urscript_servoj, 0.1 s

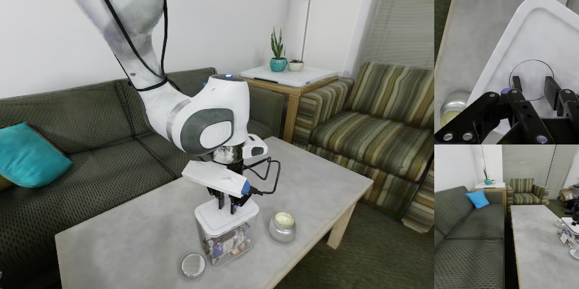R joints -4 63 -1 -93 4 158 -21, 632 -53 169, 0 0 -100, -20 98 0, 32. Camera 299 -319 606, 65 58 -49, 66 -75 -2
servoj([-0.0622, 1.1067, -0.0169, -1.6281, 0.0775, 2.7630, -0.3619])
rq_move(161)

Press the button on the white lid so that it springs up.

servoj([-0.0654, 1.1003, -0.0161, -1.6382, 0.0772, 2.7651, -0.3648])
rq_move(53)
